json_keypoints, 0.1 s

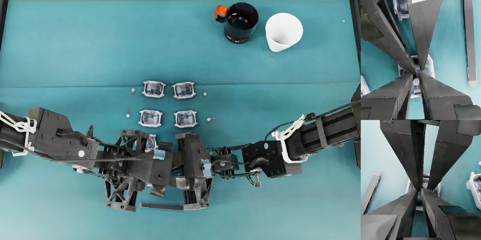R -61 44 21, -10 90 -42, 99 12 0, 0. L -58 64 21, -5 -40 -91, -99 15 -1, 5. Camera -161 -9 783, 28 1 -96, 0 -100 -1
{"right": {"points": [-48.6, -64.3, 71.6, -70.9, 42.7, 21.1, -51.0, 45.0, 21.2]}, "left": {"points": [-51.3, 112.4, 130.2, -70.2, 66.1, 20.4, -45.3, 62.2, 20.6]}}

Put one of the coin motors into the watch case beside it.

{"right": {"points": [-48.6, -64.9, 69.8, -70.7, 41.6, 18.0, -50.8, 43.9, 18.1]}, "left": {"points": [-52.2, 112.5, 130.5, -68.7, 66.1, 20.6, -49.0, 62.9, 20.8]}}
